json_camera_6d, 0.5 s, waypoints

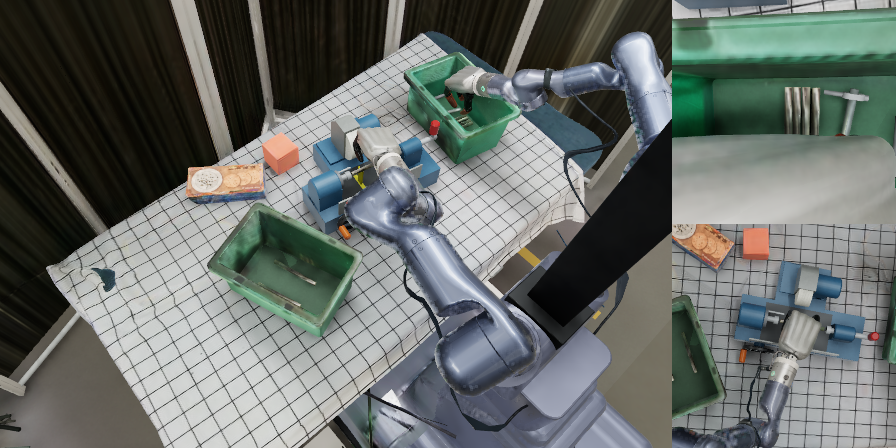R 339 -317 1357, -9 65 76, -48 -70 54, 23, tips -12 95 116, -28 116 142, -27 72 89, -41 85 76, -54 84 63. L 101 -154 1191, 10 31 94, -15 -93 33, 24, tips 1 99 112, 18 122 136, 22 85 85, 38 88 75, 62 88 84. Camera 1081, 0 -53 -85
{"right": {"position": [0.339, -0.317, 1.357], "rotation": [-0.873, 0.314, -0.373, -0.479, -0.696, 0.535], "gripper": 0.023, "thumb": [-0.012, 0.095, 0.116], "index": [-0.028, 0.116, 0.142], "middle": [-0.027, 0.072, 0.089], "ring": [-0.041, 0.085, 0.076], "little": [-0.054, 0.084, 0.063]}, "left": {"position": [0.101, -0.154, 1.191], "rotation": [-0.984, 0.173, 0.050, -0.148, -0.934, 0.325], "gripper": 0.024, "thumb": [0.001, 0.099, 0.112], "index": [0.018, 0.122, 0.136], "middle": [0.022, 0.085, 0.085], "ring": [0.038, 0.088, 0.075], "little": [0.062, 0.088, 0.084]}}

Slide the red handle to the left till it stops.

{"right": {"position": [0.316, -0.332, 1.288], "rotation": [-0.884, 0.350, -0.309, -0.466, -0.697, 0.544], "gripper": 0.034, "thumb": [-0.012, 0.094, 0.118], "index": [-0.028, 0.118, 0.143], "middle": [-0.027, 0.072, 0.089], "ring": [-0.041, 0.085, 0.076], "little": [-0.054, 0.084, 0.063]}, "left": {"position": [0.117, -0.142, 1.179], "rotation": [-0.994, -0.089, -0.065, 0.054, -0.909, 0.413], "gripper": 0.033, "thumb": [0.001, 0.099, 0.113], "index": [0.018, 0.123, 0.136], "middle": [0.022, 0.085, 0.085], "ring": [0.038, 0.088, 0.075], "little": [0.062, 0.088, 0.084]}}
